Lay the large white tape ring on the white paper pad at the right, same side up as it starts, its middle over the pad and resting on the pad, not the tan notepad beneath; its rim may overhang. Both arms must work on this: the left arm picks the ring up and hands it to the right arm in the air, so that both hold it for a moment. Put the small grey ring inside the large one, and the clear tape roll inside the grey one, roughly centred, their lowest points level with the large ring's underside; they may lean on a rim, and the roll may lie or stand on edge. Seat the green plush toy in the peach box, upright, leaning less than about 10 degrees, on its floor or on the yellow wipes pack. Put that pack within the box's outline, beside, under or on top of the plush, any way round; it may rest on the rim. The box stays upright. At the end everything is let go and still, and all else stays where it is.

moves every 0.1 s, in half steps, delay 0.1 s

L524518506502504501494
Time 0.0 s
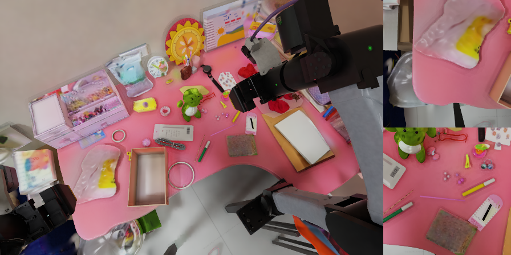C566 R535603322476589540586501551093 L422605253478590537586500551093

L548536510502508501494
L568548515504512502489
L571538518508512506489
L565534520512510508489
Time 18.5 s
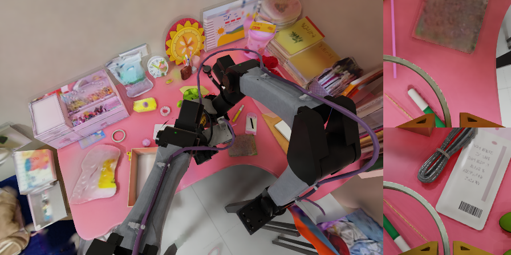C566 R504651320443579477464501593005 L516651300551583521538500407023

hold
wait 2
R502500501 L497492497
L491484496
R515500507 L484470493
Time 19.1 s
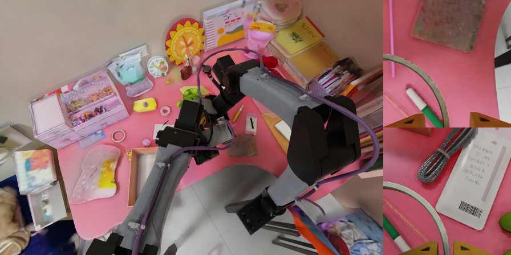C566 R504651320443579477464501593005 L516651299551584519537499407023

R528500510 L479456493
R553502515500504500500 L469438495505500498500
R578502522498508499500 L464422493508502497500
R564502513 L471434491507502499500
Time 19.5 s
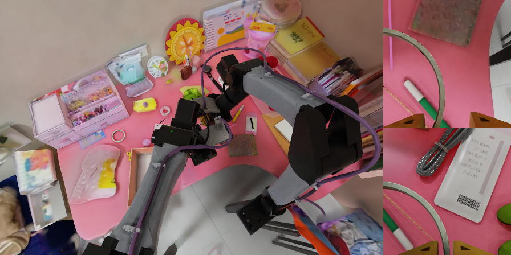C566 R510651323441579480467499594005 L513647299551584519539497408024

R567502497496512498500 L478442490507504499500
R572504486496520498500 L481448489506506501500
R584504478495534498500 L485456495506506501500
R592502486496544498500 L487460499507504499500
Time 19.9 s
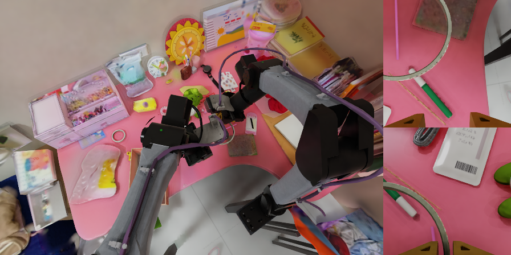C566 R522651323440578486477500597005 L509642297551584518539496408024

R587502491499548497500 L494468499509504500500
R586506494499550497500 L497472501509504500500
R587508497498552499500 L497472503509504500500
R587510497498552499500 L498472504509502500500
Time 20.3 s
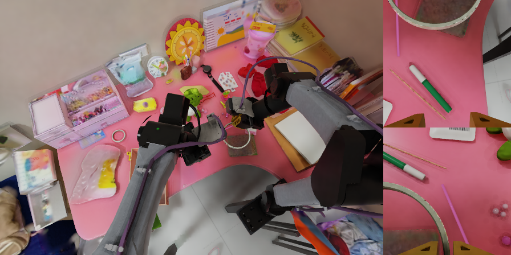C566 R536651320438579503503499600005 L509641297551584518538496408024

R587510497498552499500 L498474504509502500500
R585508496498552499500 L498482504507502499500
R588506495498552499500 L498492504
R588508495496552498500
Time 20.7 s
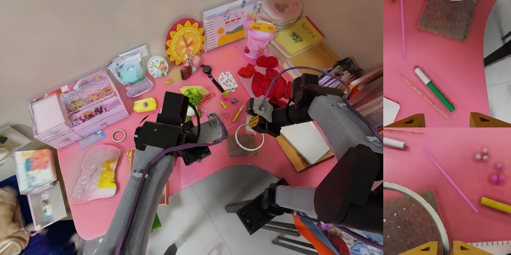C566 R551651319441578520531499595005 L509637297552583521537500407024

R588508493496552498500 L499504502
R589510492496550498500 L500506500
R589510492496550498500 L502506501
R590512490496550498500 L502504501
